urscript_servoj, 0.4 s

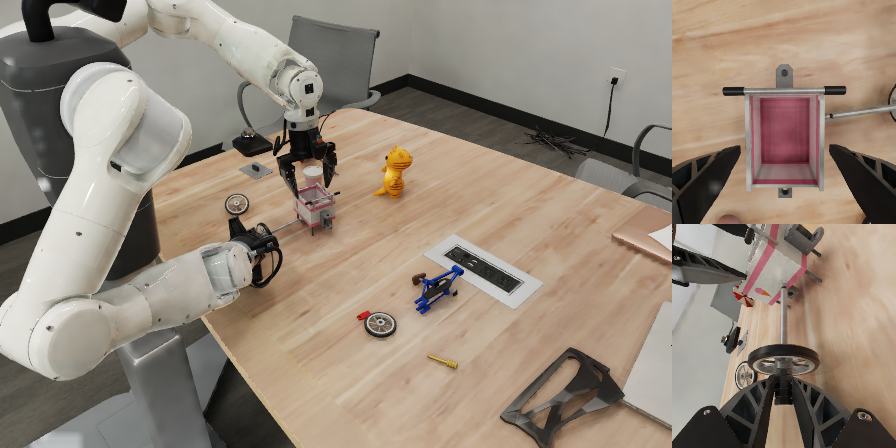R joints -140 -72 84 -123 64 20 7, 255 -65 48, 72 58 -38, -3 -53 -85, 14. L joints -14 -88 41 -73 -63 31 -44, 439 -52 106, -3 -15 -99, -98 21 0, 79. Camera -241 -856 752, 56 59 -58, 72 -69 0
servoj([-2.4405, -1.2489, 1.4637, -2.1511, 1.1124, 0.3437, 0.1199]) # right
rq_move(211) # right
servoj([-0.2401, -1.5286, 0.7163, -1.2712, -1.0987, 0.5346, -0.7687]) # left
rq_move(1) # left

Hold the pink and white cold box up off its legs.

rq_move(255) # right
servoj([-0.2011, -1.5401, 0.7248, -1.2441, -1.0976, 0.5295, -0.7494]) # left
rq_move(0) # left
